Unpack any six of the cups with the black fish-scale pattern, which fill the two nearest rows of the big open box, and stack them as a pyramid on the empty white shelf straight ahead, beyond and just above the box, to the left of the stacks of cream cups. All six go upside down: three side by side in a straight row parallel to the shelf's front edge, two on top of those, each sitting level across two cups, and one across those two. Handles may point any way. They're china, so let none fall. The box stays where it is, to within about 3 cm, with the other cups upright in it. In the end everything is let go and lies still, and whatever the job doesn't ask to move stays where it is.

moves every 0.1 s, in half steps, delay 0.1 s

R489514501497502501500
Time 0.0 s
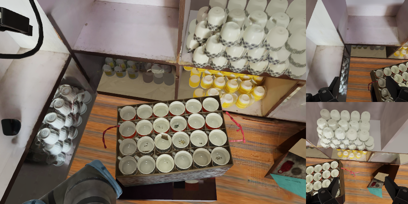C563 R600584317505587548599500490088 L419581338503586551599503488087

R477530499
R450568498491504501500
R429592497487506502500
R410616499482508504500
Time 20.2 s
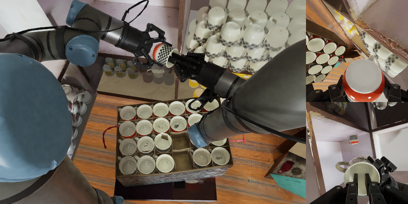C563 R506644367421511561438484423017 L503647370580559500544441567068

R514496490
R500500500
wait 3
R510512491504496489500 L487508513505498510490
R519522481510494478500 L473516523512496521490
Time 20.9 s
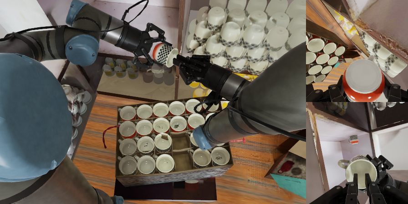C563 R509643364421511561438484423017 L503647371580559500544441567068

R543548455521484450500 L442536554526490549490
R557566437530476430500 L420548574534488569490
R574584419537464415500 L398558594543484584490
R576586418537456415500 L393558599544484587490
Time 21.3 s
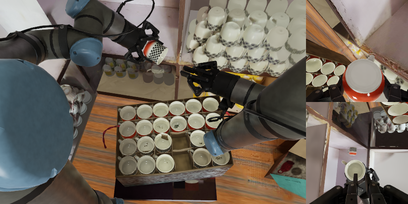C563 R517653355421529554448515416017 L492654381557581516559447561068

R579588417537448417500 L390562600546484589490
R576586418536442419500 L391564598544484589490
R576588418533436427500 L392558601546484589490
R579588417530430430500 L393558599546484589490
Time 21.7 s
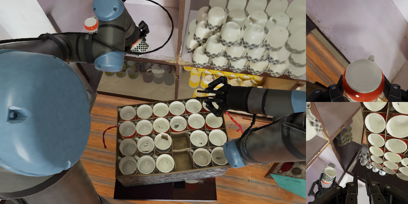C563 R531669340429558539494551414017 L472664400504590544577469555068

R581588418526424435500 L401554591541484584490
R579586417524420436500 L406552584539486577490
R576584420519418443500 L436536558526490553490
R573580421515420448500 L461524533516494533490
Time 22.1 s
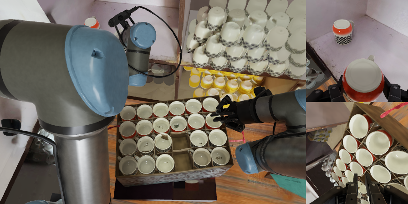C563 R543683327441578521547555431017 L455672415462569562581493558068

R553560442510440465500 L490508511504498512490
R536540462505458479500 L497506503
R516516484501482492500
R507508492499492496500
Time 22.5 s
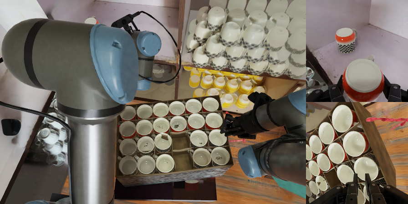C563 R554695316457590506583542463017 L450675419451558565580500560068

hold
hold
hold
hold
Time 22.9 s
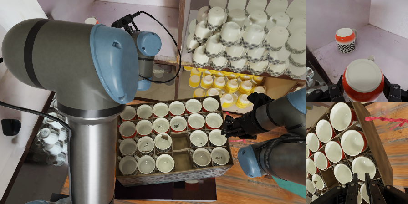C563 R555696315458590505584541464017 L450675419451558565580500560068

hold
R497500501498500489500 L488500517
R493500502494500479500 L476500534
R486502504488500456500 L448500573
R482504504484500442500 L430500594
R480528504485500444500 L427508598
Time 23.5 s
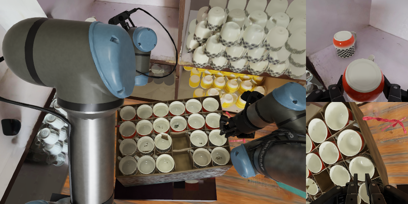C563 R553696315474597500590524463017 L445676427451558565580501559068

R485552501489500458500 L439516581
R493580496493500478500 L462524548
R495586496497500490500 L478524528
R499572496 L493520508
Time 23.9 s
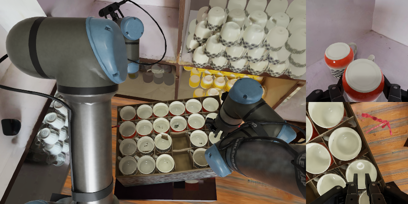C563 R551706316498600494592500462017 L435679439451558565580501559068

R499552496 L496516507
R499522497500500500540 L499508504
R499510497500500500540 L497508501
R501498498500500500540 L498508499
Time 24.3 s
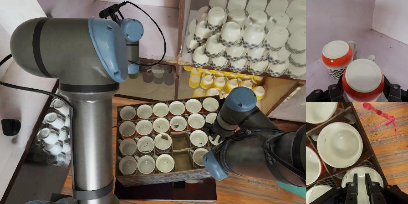C563 R551714315498600494592500462024 L435681440451557566580500560068

R500498500500500500540 L498508499
R500498500500500500540 L498508499
R500500500500500500540 L498508499
R500500500500500500540 L499508497
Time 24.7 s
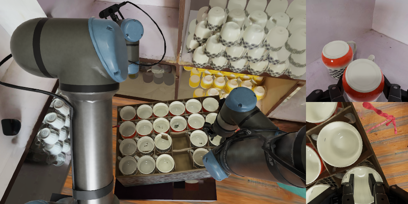C563 R551714315498600494592500462031 L435681440451557566580500560068

R500500500500500500540 L499508497
R500500500500500500540 L498508499
R500500500500500500540 L498508499
R501478503500500500540 L498506499498500499514
R501456504500500500540 L499504497498500499511
R502410507500500500540 L501502496498500499511
R502382507500500500540 L503496492500500500508
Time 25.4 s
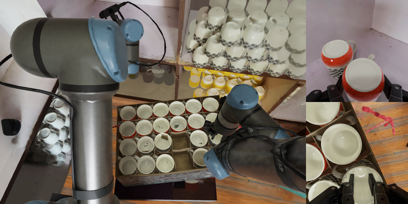C563 R551709315498600494592499462031 L435681440451558566580501559075

R491382520506512506540 L520474473
R480406529511524512540 L535454453
R453428552517554531540 L553436431498500493500
R434428569523572546540 L558432423494502485500
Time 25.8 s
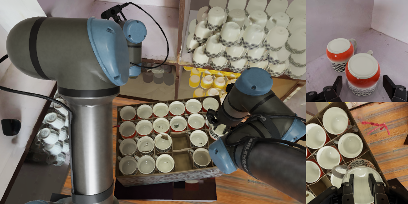C563 R549690319493600499588506453031 L439677434451558565580501559079

R420428585521590562540 L571432410482506460500
R420424585517590567540 L579434404471510442500
R419424589506586576540 L587434394461514421500
R418426586500582580540 L588432390459514416500
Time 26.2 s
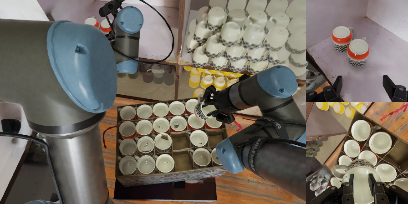C563 R535677334462589523544540419031 L452666418472576558581487557079

R420426587491574588540 L589428387457514414500
R418424586488570591540 L589428389457514414500
R420424587482560595540 L589428389457516414500
R418424586479556599540 L589426389457516414500
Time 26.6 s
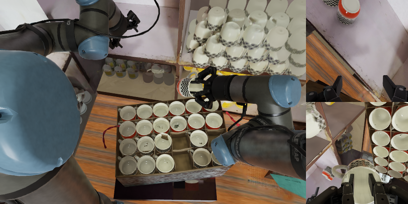C563 R522664348438566542486544411031 L466656400516591538574464556079

R420426585476544602540 L589426387459514414500
R423426584473536603540 L588426390459514416500
R440444566478522583540 L570440412466510431500
R454458550483512564540 L552450433476510447500
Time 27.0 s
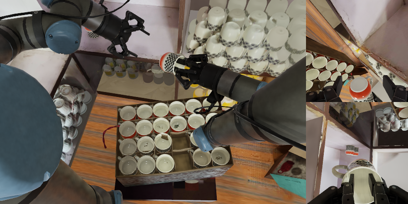C563 R506648365422523559440501420031 L485642377570571508552443564079

R477482524492504529540 L524472468489504475500
R490494511496502511540 L509486486495502490500
R501502498498500499540
R500500500500500500540 L499496502
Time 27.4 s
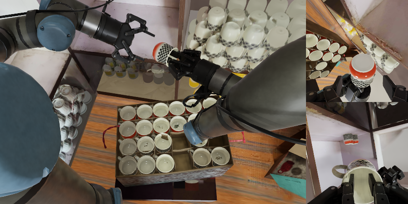C563 R502645370421511561438485423031 L489638371581559500544441567079

R500500500500500500540
R500500500500500500540
R500500500500500500540
R500500500500500500540
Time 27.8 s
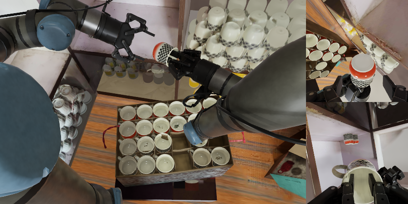C563 R502645370421511561438485423031 L489638371581559500544441568079

R500500500500500500540
R500500500500500500540
R500500500500500500540 L519512500
R500500500500500500540 L536524500
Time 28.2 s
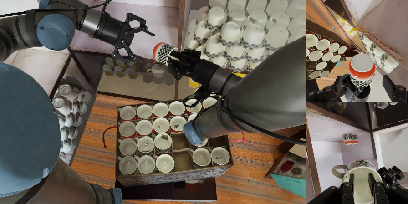C563 R502645370421511561438485423031 L490637371581559500544440567079

R500500500500500500540 L564544498
R500500500500500500540 L575554498
R500500500500500500540 L564546498
R500500500500500500540 L541532497
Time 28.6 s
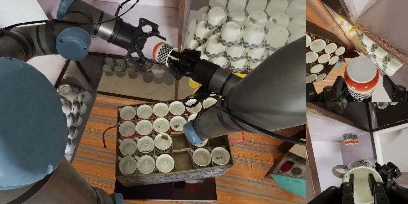C563 R502645370421511561438485423031 L499643371580559500544440567079

R500500500500500500540 L515514499501500498460
R500500500500500500540 L505508497501500498460
R500500500500500500540 L498504499500500500460
R499500497500498500540 L500502500498500499460
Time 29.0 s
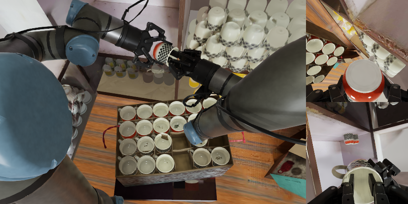C563 R502645370421511561438485423031 L504647371581559500544440567068

R499500497500500500486 L500502500498500499460
R501500496500500500486 L500502500500500500460
R513498487500500500486
R527496477
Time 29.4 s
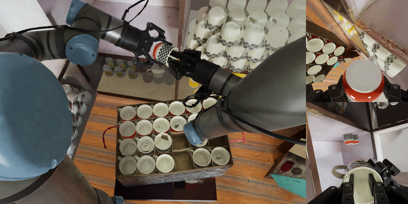C563 R502645370421511561438485423031 L504647371581559500544440567068

R541492467
R547492467500500500494
R533494477
R516496491
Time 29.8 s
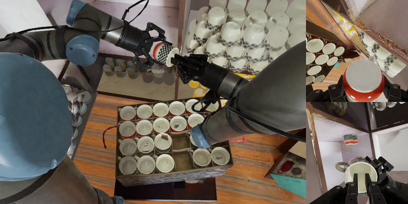C563 R508644364421511560439484422017 L504647371581559500544440567068

R500500500
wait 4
R511512487504498489500 L492508512507498511490
R519522475508494477500 L482516523511496523490
R541546440521484452500 L462536550525490551490
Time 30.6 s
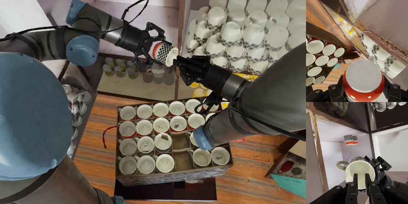C563 R510645362421513560439488422017 L503648372579562502545440566068

R557562418529476434500 L446546571535488571490
R573578396536464419500 L433554591546484588490
R576580395537458417500 L427556596548484590490
R577582391538448420500 L427562596547482592490
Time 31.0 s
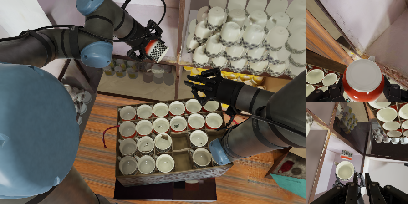C563 R520657348422537551455525414017 L493657385544586524565451558068

R577582391535444423500 L427558598547482592490
R577582391533438429500 L429556596547482592490
R577582391530434430500 L427556596547484592490
R577582391528428436500 L435550586541486584490
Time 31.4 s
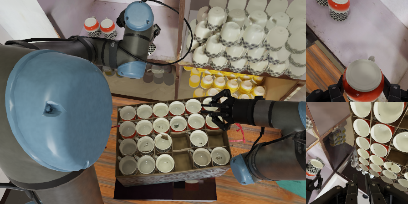C563 R534672328431563534507553416017 L479668403488584552580477556068

R577582391526424437500 L443546576538486576490
R578580394519420443500 L464526549526490549490
R576580395515418448500 L482516528514494528490
R559560419508434463500 L495502509504500508490
